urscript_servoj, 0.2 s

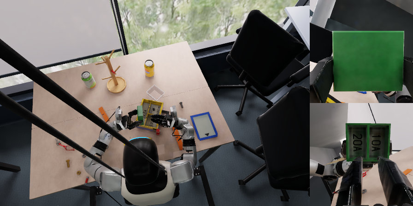R joints -28 -21 -11 -1 50 38 71, 275 -51 184, 17 91 38, 93 -2 -37, 19. L joints -38 45 -32 0 -84 7 -49, 284 9 204, 15 -90 40, -93 1 38, 73. Camera -87 -39 1041, 46 -3 -89, -11 -99 -2
servoj([-0.4815, -0.3743, -0.1920, -0.0213, 0.8729, 0.6569, 1.2407]) # right
rq_move(196) # right
servoj([-0.6718, 0.7915, -0.5611, 0.0054, -1.4696, 0.1215, -0.8496]) # left
rq_move(28) # left

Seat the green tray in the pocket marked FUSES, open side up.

servoj([-0.4924, -0.3520, -0.1792, -0.0443, 0.8740, 0.6677, 1.2010]) # right
rq_move(198) # right
servoj([-0.6714, 0.7930, -0.5610, 0.0053, -1.4699, 0.1210, -0.8493]) # left
rq_move(157) # left
